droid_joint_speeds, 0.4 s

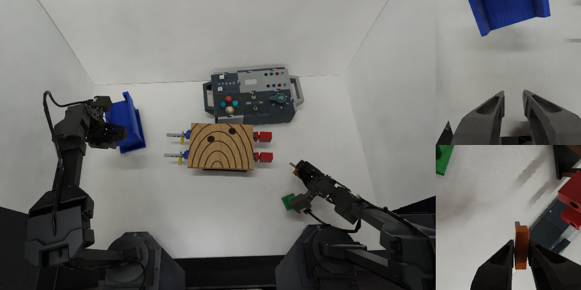R joints -4 -13 75 -55 -19 -84, 262 -254 116, 61 24 -75, 45 68 59, 12. L joints 11 -1 21 -1 70 16, 329 363 216, 0 0 -100, -8 -100 0, 18. Camera -20 32 1017, 39 -1 -92, -4 -100 -1

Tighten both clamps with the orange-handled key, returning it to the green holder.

[-0.75, 0.67, -0.26, -0.77, -1.03, 0.01, 1.00, 0.00, 0.00, 0.00, 0.00, 0.00, 0.00, 0.73]
